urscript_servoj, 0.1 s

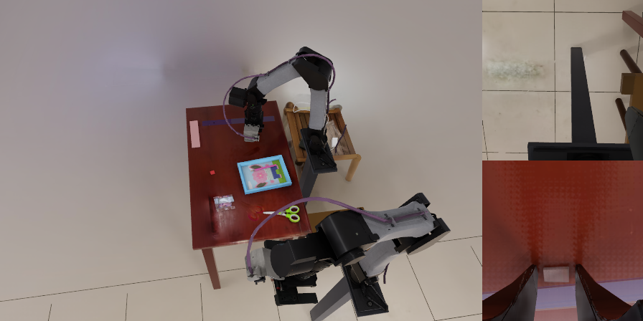R joints -27 99 53 -45 0 -104, 237 -418 13, 0 0 -100, 98 -22 0, 23. L joints 11 85 106 -85 3 10, 276 310 297, 43 2 -90, 1 -100 -2, 86. Camera 411 487 1076, -7 -56 -82, -99 13 0
servoj([-0.4698, 1.7232, 0.9312, -0.7810, 0.0009, -1.8166]) # right
rq_move(189) # right
servoj([0.1859, 1.4863, 1.8445, -1.4809, 0.0582, 0.1742]) # left
rq_move(2) # left

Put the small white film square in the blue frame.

servoj([-0.4669, 1.7273, 0.9266, -0.7801, 0.0036, -1.8061]) # right
rq_move(205) # right
rq_move(1) # left
